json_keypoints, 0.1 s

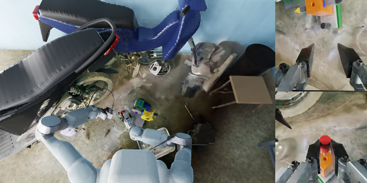R 510 133 207, 75 44 -50, 50 -86 0, 16. L 502 229 192, 29 -35 -89, -80 43 -43, 37. Camera 58 -6 1557, 44 0 -90, 2 -100 1
{"right": {"points": [420.0, 80.6, 266.6, 500.9, 148.4, 206.8, 518.9, 117.4, 206.8]}, "left": {"points": [467.6, 271.0, 298.8, 479.7, 241.0, 179.8, 525.2, 216.6, 204.3]}}

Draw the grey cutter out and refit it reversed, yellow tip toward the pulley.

{"right": {"points": [424.3, 80.6, 251.9, 509.3, 141.3, 192.0, 519.3, 124.0, 192.0]}, "left": {"points": [467.9, 271.9, 297.9, 479.7, 242.1, 178.7, 526.2, 217.5, 203.7]}}
